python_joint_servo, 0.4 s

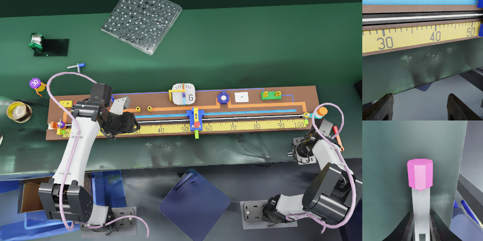R joints -31 95 45 -36 5 56, 217 -458 16, 1 -11 -99, -100 -5 0, 13. L joints -8 99 83 -70 26 -7, 319 193 171, 1 -44 -90, -2 -90 44, 46. Camera 81 24 1084, 27 -1 -96, -5 -100 0
right.servo_j([-0.543, 1.665, 0.783, -0.624, 0.091, 0.975])
right.gripper.move(0.013)
left.servo_j([-0.135, 1.728, 1.452, -1.214, 0.447, -0.129])
left.gripper.move(0.046)

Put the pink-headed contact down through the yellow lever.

right.servo_j([-0.540, 1.585, 0.858, -0.788, 0.092, 0.978])
right.gripper.move(0.000)
